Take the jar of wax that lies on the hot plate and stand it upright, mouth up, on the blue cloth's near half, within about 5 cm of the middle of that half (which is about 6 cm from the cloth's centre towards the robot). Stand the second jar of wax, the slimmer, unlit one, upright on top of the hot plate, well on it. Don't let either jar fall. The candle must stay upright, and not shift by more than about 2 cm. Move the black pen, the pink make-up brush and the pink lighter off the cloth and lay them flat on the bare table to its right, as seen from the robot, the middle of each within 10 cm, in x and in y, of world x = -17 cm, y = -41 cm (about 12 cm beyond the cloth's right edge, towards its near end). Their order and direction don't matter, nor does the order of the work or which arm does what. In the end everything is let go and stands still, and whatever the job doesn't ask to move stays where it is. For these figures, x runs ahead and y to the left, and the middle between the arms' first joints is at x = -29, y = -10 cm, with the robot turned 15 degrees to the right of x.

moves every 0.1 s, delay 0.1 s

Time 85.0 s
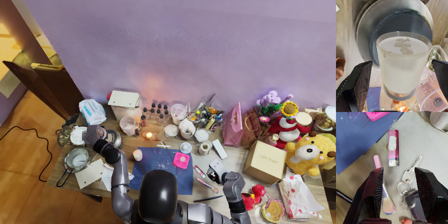C557 R555751323461582542574501567033e572722263 L419746368500596528492472596067e449698323

L503503501
L503503501
L503502501
L502502501
L502502501
L502502501
L502502501
L502502501
L502502501
L502501501
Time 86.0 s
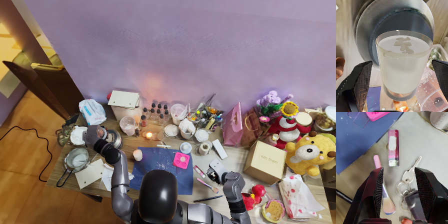C557 R555751323461582542574501567033e572722263 L419747368501596528492472596067e449698323

hold
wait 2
L501503501501501500500
L501506502502501500500
L501505502502501500460
L500501503502500500460
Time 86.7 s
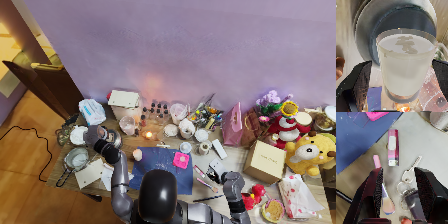C557 R555751323461582542574501567033e572722263 L420748368502596528493472596060e449699323

L499499502502499500466
L499499502502499500473
L499499502502499500473
L499499502502500500473
L499489502
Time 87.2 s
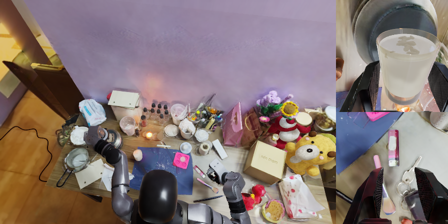C557 R555751323461582542574501567033e572722263 L420748368502596529493471596048e449699323

L499478502
L499472501
L498474499
L497485498
L497492498
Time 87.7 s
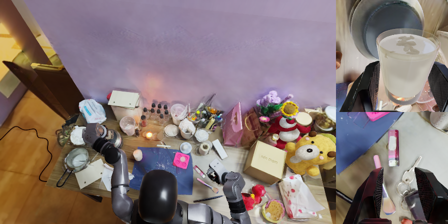C557 R555751323461582542574501567033e572722263 L421741369503595531493469595048e449695322

L498496499
L498496500
L498496500
L498496500
L499496500
L499496500
L499496500
L499496500
L499496501
L499496500
L499497500
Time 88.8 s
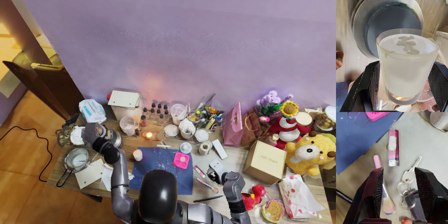C557 R555751323461582542574501567033e572722263 L420740369502595531493470595048e449694322

L499497500
L499497501
L499498500
L499498500
L499498500
L499498500
